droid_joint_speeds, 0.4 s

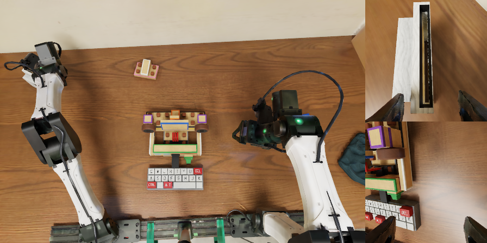R joints -3 76 65 -66 -25 9, 263 -195 182, 20 40 -89, -12 -89 -43, 59. L joints 16 144 126 -34 -29 -34, 568 512 93, 36 63 -69, 88 -48 1, 50. Camera 48 -5 911, 35 0 -94, -4 -100 -1

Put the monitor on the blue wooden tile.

[0.00, 0.00, 0.00, 0.00, 0.00, 0.00, 0.35, 0.00, 0.00, -0.01, 0.00, 0.00, 0.00, 0.46]
